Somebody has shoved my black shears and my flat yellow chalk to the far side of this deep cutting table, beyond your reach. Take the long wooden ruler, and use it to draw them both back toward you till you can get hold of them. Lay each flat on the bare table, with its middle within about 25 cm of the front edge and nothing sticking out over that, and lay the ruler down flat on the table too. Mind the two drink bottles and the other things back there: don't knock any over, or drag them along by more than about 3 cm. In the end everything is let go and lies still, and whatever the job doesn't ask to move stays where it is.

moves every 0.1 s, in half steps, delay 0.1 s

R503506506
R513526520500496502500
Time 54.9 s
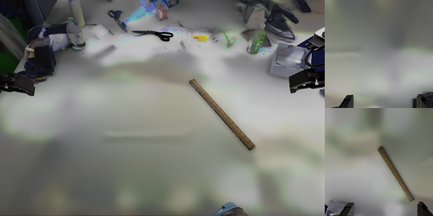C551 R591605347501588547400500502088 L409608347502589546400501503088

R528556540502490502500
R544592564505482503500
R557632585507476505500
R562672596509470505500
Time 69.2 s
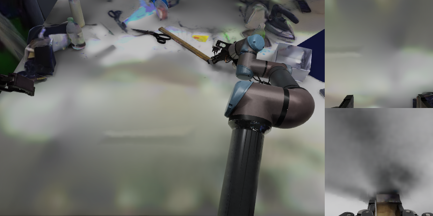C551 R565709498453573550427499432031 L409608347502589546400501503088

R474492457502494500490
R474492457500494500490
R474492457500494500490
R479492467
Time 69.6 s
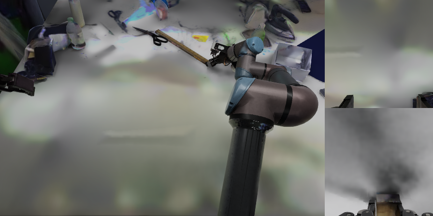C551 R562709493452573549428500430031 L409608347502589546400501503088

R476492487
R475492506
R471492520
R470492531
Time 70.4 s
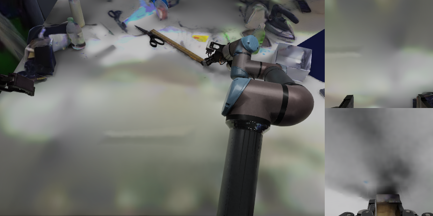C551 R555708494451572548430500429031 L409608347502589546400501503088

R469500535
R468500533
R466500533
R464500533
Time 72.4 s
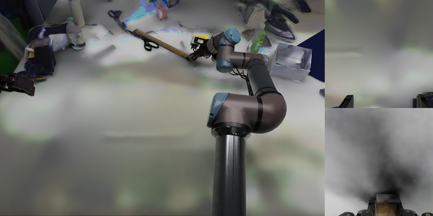C551 R536709504446573542439500421031 L409608347502589546400501503088

R471492470500480502490
R471492468502480502490
R473492469502482502490
R476492471502482500490
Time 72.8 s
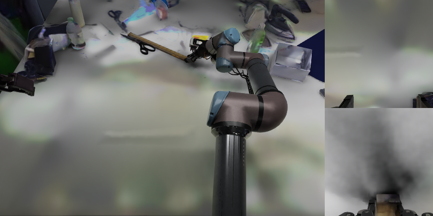C551 R533709501442573537445499416031 L409608347502589546400501503088

R478492473500484500490
R480494475500484500490
R482494476500486500490
R485494478500486500490
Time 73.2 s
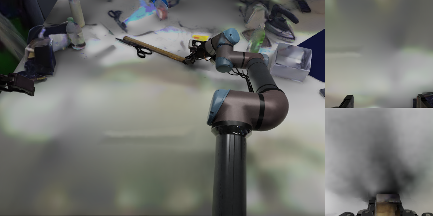C551 R530709497440573533451500413031 L409608347502589546400501503088

R485492480500488500490
R488492484500490500490
R488492486500492500490
R490492487500492500490
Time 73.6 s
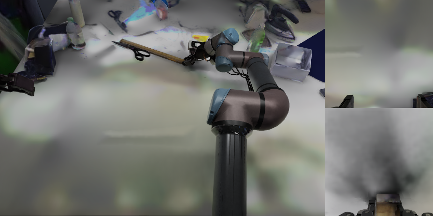C551 R529709495438573530456499410031 L409608347502589546400501503088

R490494487502492500490
R492494489502494500490
R492494489502494500490
R492494489
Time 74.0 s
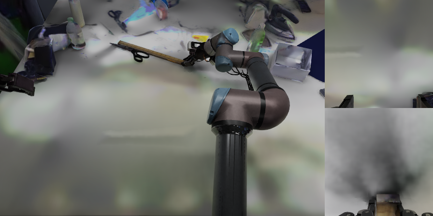C551 R528709493438573528458500409031 L409608347502589546400501503088

R493492491500494502490
R493492491
R493492493
R495492493500496500490
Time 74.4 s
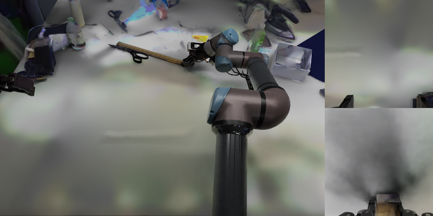C551 R527709492437572527460500408031 L409608347502589546400501503088

R495492493
R495492493500494500490
R495494493
R495494493
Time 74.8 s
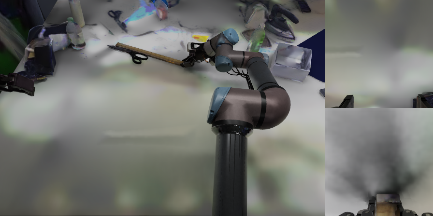C551 R527709491436573526461499408031 L409608347502589546400501503088

R495492493502494500490
R493492493
R495492495
R495492497
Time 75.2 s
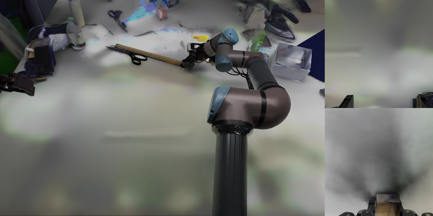C551 R526709490436573525463500407031 L409608347502589546400501503088

R496492499
R498492498
R498494498
R498494498
R498496500
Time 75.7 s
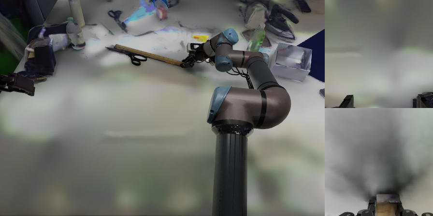C551 R526709490436573525464500407031 L409608347502589546400501503088

hold
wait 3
R495500491500494500490
R489500479500490500490
R488502475500488500490
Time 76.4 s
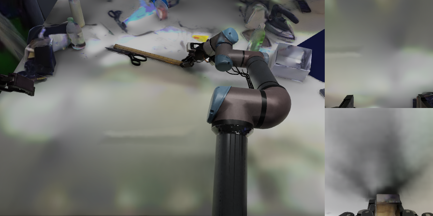C551 R526708490435572524465500406031 L409608347502589546400501503088

R485500468500486500490
R483502464498484500490
R482502458498482500490
R480502458498482500490
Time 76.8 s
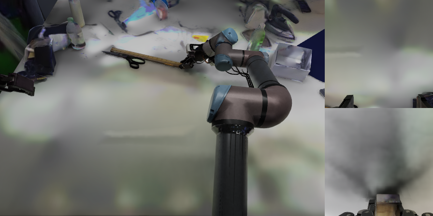C551 R524708486434572521470500405031 L409608347502589546400501503088

R482502456500480500490
R481500454500480500490
R481500452500480500490
R483500454500480500490
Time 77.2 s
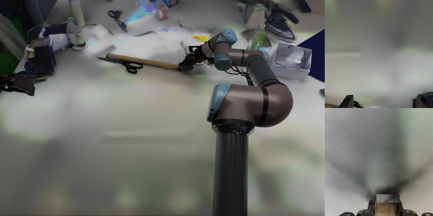C551 R522708481433572515478500402031 L409608347502589546400501503088

R485502454500480500490
R485502452500480500490
R487502451500480500490
R487502451500482500490
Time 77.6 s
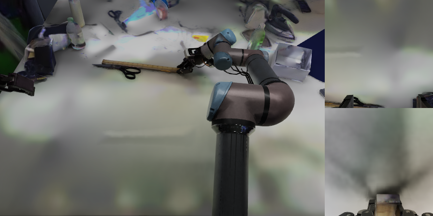C551 R520708476432572510486500401031 L409608347502589546400501503088

R489502451500486500490
R491502451500490500490
R491502449498492500490
R493502449
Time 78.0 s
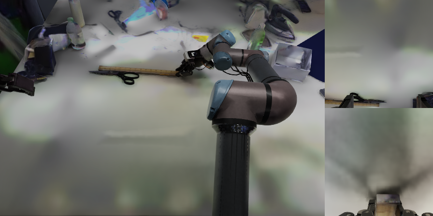C551 R518708470431572505493500400031 L409608347502589546400501503088

R493500449
R495500450
R495500450500498500490
R495502450
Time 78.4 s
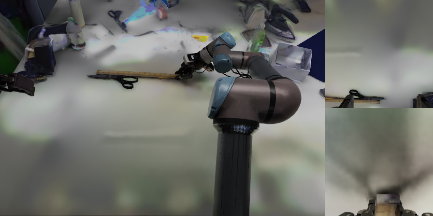C551 R517708464431572504494499400031 L409608347502589546400501503088

R495502450
R495502448
R495502448
R495502448
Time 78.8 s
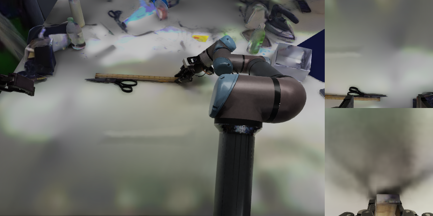C551 R517708458431572503495500400031 L409608347502589546400501503088

R495502448
R495502450
R495502450
R496500456
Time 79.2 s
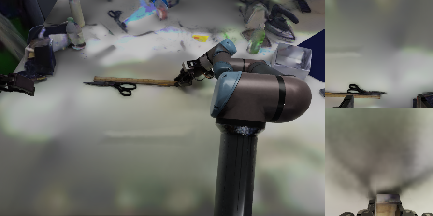C551 R516708452431572503495500400031 L409608347502589546400501503088

R495500454
R495500454
R495502452
R495502450
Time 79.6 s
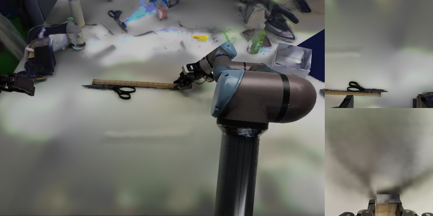C551 R515708447431572503495500400031 L409608347502589546400501503088

R495502450
R495502450
R495502450
R495502454
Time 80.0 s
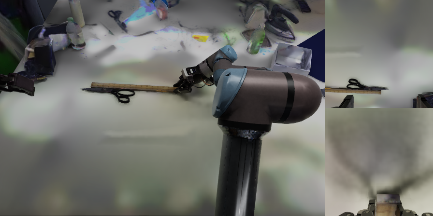C551 R515708441431572503495500400031 L409608347502589546400501503088

R495502454
R495502454
R495502452
R495502450
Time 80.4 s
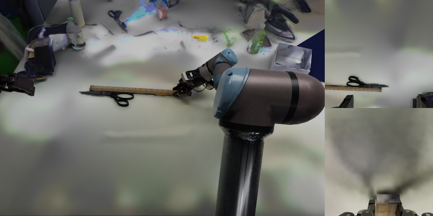C551 R514708436431572503495500400031 L409608347502589546400501503088

R495502450
R495502450
R495502450
R495502454
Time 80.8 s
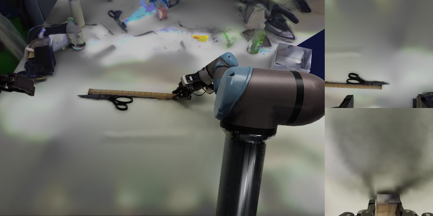C551 R513708430431572503495500400031 L409608347502589546400501503088

R495502454
R495500454
R495500452
R495502450
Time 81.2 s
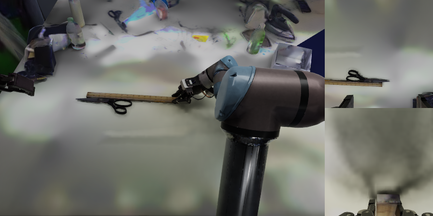C551 R513708425431572503495500400031 L409608347502589546400501503088

R495502450
R495502450
R495502450
R495502454
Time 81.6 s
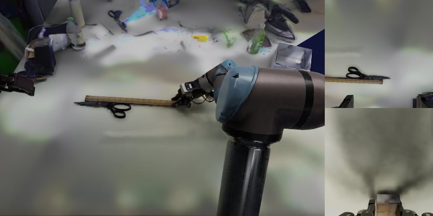C551 R512708419431572503495500400031 L409608347502589546400501503088

R495502454
R495502454
R495502452
R495502450
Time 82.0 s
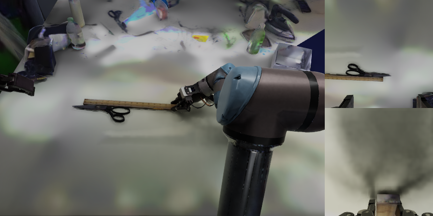C551 R511708413431572503495500400031 L409608347502589546400501503088

R495502450
R495502448
R495502448
R495502454
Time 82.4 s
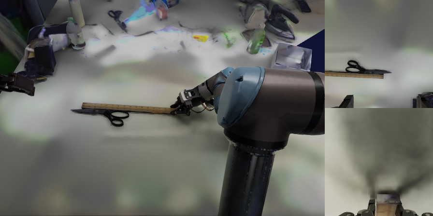C551 R511708408431572503495500400031 L409608347502589546400501503088

R495502454500496500490
R495502454
R495502452500492500490
R495502450500492500490
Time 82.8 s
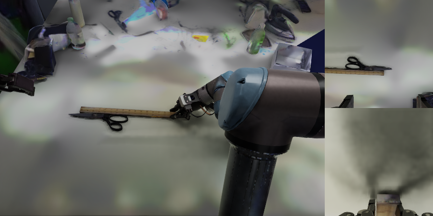C551 R510708402431572503496500400031 L409608347502589546400501503088

R495502448500492500490
R495502450500492500490
R493502452500482500490
R491502453500472500490
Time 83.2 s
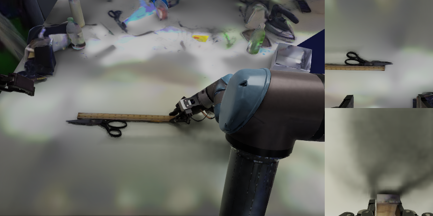C551 R509708397431572501499500400031 L409608347502589546400501503088

R491502453500462498490
R491502453500456498490
R493500454500452500490
R495500452500450500490
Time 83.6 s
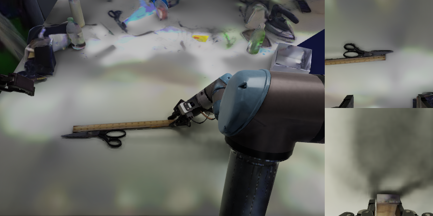C551 R508708391432572491513500401031 L409608347502589546400501503088

R499502450500452500490
R502504447498454500490
R504504459498466500490
R501504478498480500490
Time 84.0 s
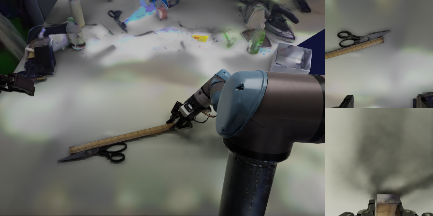C551 R508707386435572478533500405031 L409608347502589546400501503088

R496504499498494500490
R495492505498500502490
R497480507
R496470503497502505490
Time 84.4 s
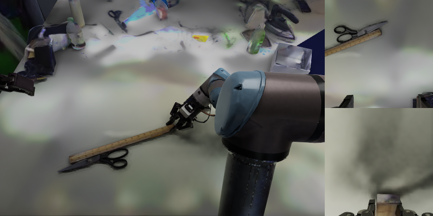C551 R507707384436572474538500408031 L409608347502589546400501503088

R498460500
R500464500
R505462503499508504490
R507462507498516502490
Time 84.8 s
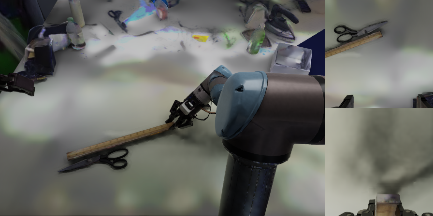C551 R507703385435571473537500407031 L409608347502589546400501503088

R510460511498522502490
R512458510498526502490
R510462511500524502490
R512462510500526502490
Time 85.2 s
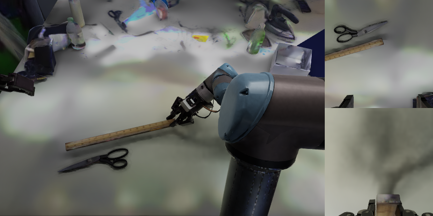C551 R508698386432570478530500405031 L409608347502589546400501503088

R512460510500528502490
R512460512500528502490
R512458512498530502490
R512462510498526500490
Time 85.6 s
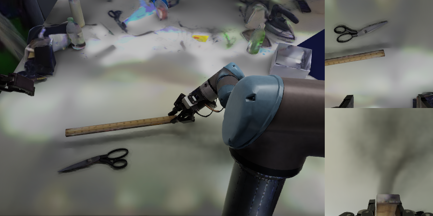C551 R509693387429569486520500402031 L409608347502589546400501503088

R512462510498526500490
R512460512500528500490
R512458512500530500490
R512456512500530502490
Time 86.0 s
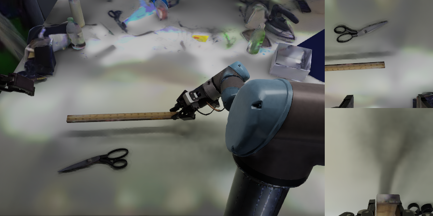C551 R510688389428569494509500400031 L409608347502589546400501503088

R512462510500526502490
R512462510500526502490
R512462512500528502490
R512460512498528502490
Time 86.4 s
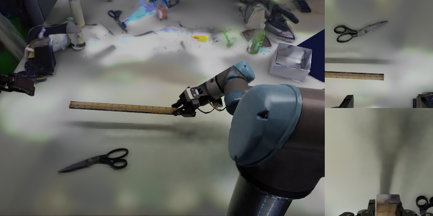C551 R511683390427569502497500400031 L409608347502589546400501503088

R512458512498530502490
R512462510498526502490
R509474507500520500490
R507484505500512500490
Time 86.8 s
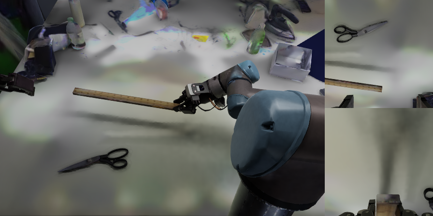C551 R512678392428568511486500401031 L409608347502589546400501503088

R504492501500508500490
hold
hold
hold
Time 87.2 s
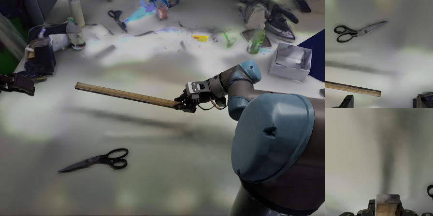C551 R513676392428568514482500402031 L409608347502589546400501503088

hold
hold
hold
hold
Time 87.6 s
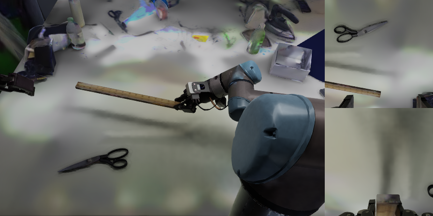C551 R513676392428568514481500402031 L409608347502589546400501503088

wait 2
R506502511500502498490
R522506543499508496490
R549510590497518494490
R583520644495532491490
R621528697494546489490
R658538742494560487490
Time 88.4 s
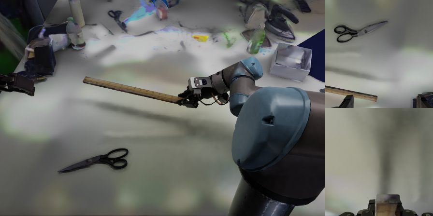C551 R518677401431570518474499403031 L409608347502589546400501503088

R632532697495550491490
R657538718497558490490
R681546733497566492490
R650538688499554494490
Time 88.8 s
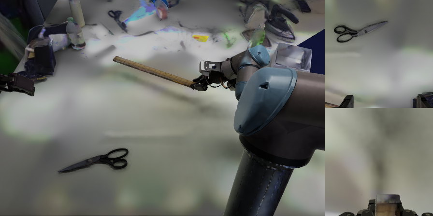C551 R535681428440574531453499412031 L409608347502589546400501503088

R679548707499564496490
R635536648502548498490
R664544668502558500490
R689552679504566501490
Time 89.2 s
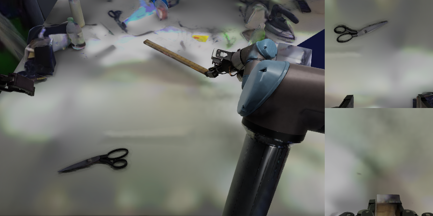C551 R555686451451575544433500426031 L409608347502589546400501503088

R656542645504554501490
R673548649507560503490
R676548640509560505490
R677550632509560507490
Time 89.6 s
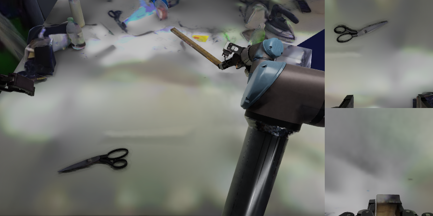C551 R575691470463574556417501444031 L409608347502589546400501503088

R664546614509554507490
R627536585509542505490
R585524554507528503490
R551516531504518501490
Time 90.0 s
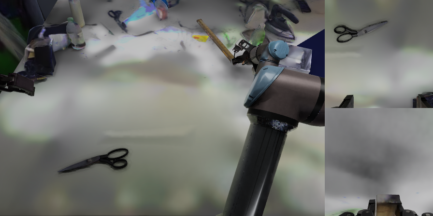C551 R594697484475571566407500464031 L409608347502589546400501503088

R527510516502510502490
R513506508
R507504503
R502504502
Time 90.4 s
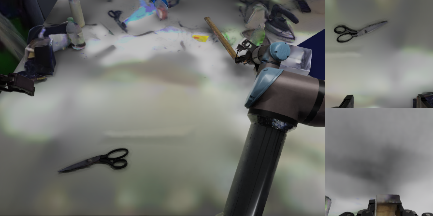C551 R599698487478569569405500469031 L409608347502589546400501503088

hold
hold
hold
hold
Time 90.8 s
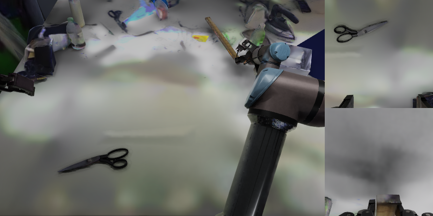C551 R599698487478569569405500470031 L409608347502589546400501503088

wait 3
R502510502
R506522501
R508534503498498500490
R513540504
R513536504
R508540503494500499490
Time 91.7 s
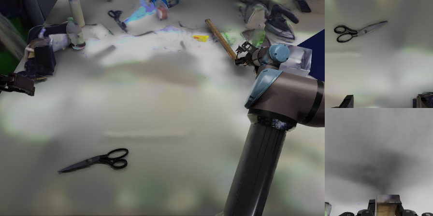C551 R600701487478570568405500470031 L409608347502589546400501503088

R506542501492500497490
R504542499489500495490
R496532499492496497490
R487522496493490497490
